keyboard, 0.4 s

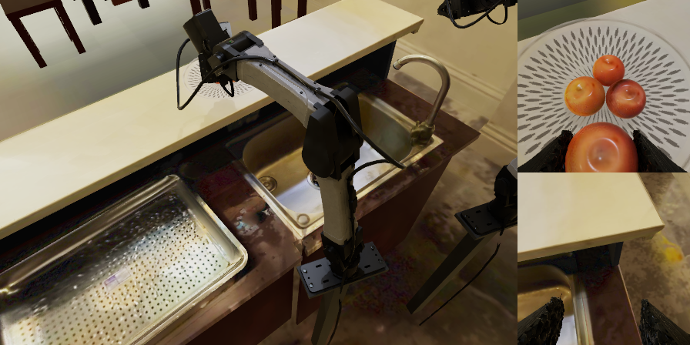R 490 449 918, -28 59 76, 94 0 34, 51. L -119 486 748, -10 57 81, 99 0 12, 39. Camera 814, -5 77 63, 100 6 0

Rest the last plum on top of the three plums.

L> x2
